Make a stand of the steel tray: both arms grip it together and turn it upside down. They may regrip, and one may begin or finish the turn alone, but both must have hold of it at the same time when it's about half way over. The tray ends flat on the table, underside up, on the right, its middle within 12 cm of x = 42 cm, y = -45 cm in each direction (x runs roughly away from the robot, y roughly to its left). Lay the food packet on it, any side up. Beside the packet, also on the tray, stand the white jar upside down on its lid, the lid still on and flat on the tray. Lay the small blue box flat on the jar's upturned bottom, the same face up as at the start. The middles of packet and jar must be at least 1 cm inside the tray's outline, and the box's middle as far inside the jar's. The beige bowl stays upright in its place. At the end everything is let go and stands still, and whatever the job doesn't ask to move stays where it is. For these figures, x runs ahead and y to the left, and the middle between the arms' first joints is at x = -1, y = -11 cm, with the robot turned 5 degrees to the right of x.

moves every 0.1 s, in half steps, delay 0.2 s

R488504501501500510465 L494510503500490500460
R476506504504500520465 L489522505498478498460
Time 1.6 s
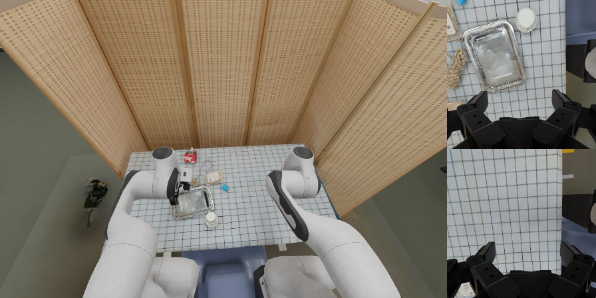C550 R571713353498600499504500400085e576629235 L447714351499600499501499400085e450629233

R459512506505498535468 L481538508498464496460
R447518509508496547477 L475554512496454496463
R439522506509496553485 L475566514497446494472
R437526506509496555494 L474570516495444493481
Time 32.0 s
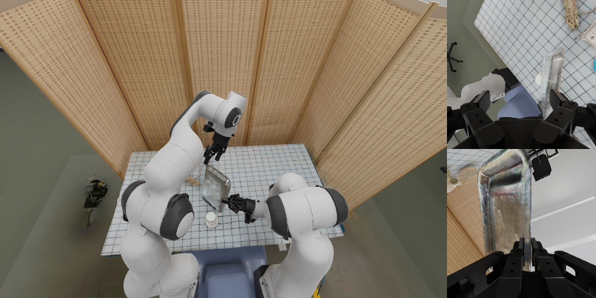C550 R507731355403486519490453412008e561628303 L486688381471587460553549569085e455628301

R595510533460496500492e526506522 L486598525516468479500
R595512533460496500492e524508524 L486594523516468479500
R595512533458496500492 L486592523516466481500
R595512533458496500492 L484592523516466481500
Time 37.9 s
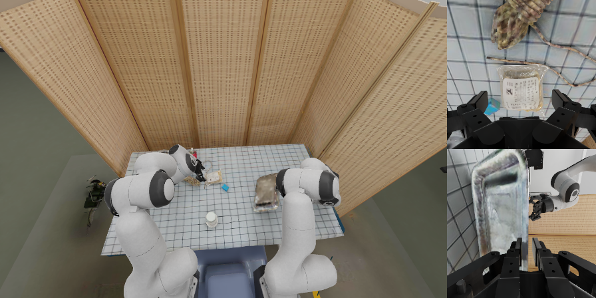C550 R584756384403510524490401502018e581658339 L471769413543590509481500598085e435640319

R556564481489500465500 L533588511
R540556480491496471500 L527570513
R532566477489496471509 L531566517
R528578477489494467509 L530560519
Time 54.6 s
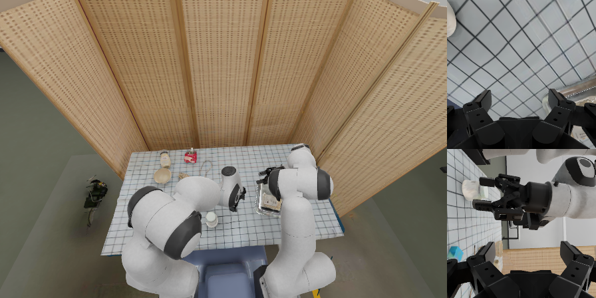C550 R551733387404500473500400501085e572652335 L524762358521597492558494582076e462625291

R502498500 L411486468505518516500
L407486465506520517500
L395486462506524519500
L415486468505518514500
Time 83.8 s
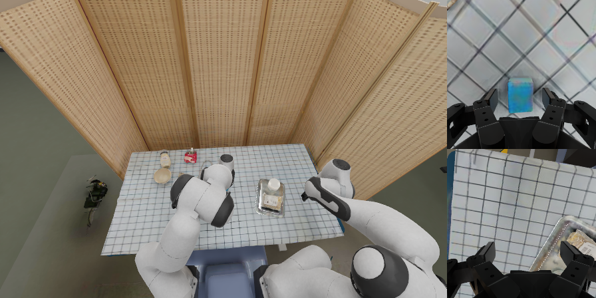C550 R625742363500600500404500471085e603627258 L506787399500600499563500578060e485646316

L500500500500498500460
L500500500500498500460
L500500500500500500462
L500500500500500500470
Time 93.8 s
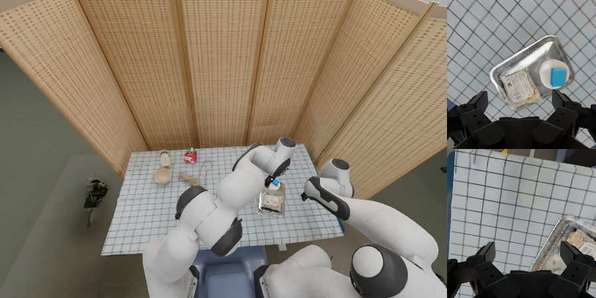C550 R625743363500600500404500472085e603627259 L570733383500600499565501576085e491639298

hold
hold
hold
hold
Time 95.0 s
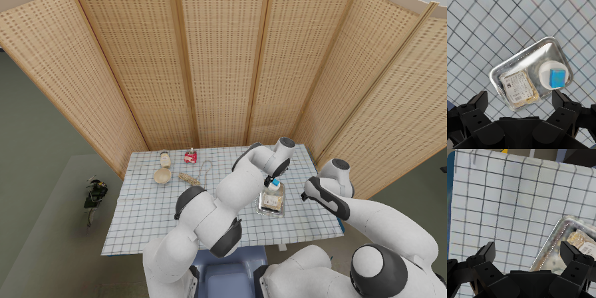C550 R625743363500600500404500472085e603627259 L569733384500600500564500576085e491638298

hold
hold
hold
hold
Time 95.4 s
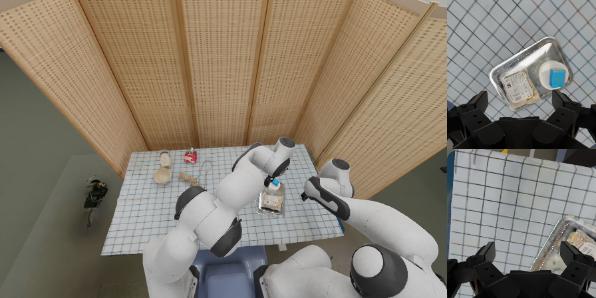C550 R625743363500600500404500472085e603627259 L569733384500600500564500576085e491638298

done
